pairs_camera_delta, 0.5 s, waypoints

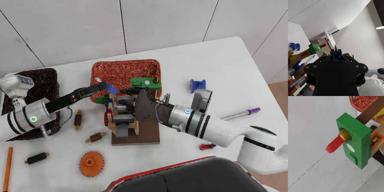R -50 4 527, -87 -31 37, -16 91 38, 26. L -102 -25 492, 90 -40 15, 15 -2 -99, 9. Camera 792, 0 -45 -89

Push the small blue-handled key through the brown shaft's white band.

R: position x=+13 y=-8 z=-12 rotation rx=+34.5 ry=-1.8 rz=-3.0 grip=+1 | L: position x=+1 y=-1 z=-1 rotation rx=+0.2 ry=+0.2 rz=+0.0 grip=-9
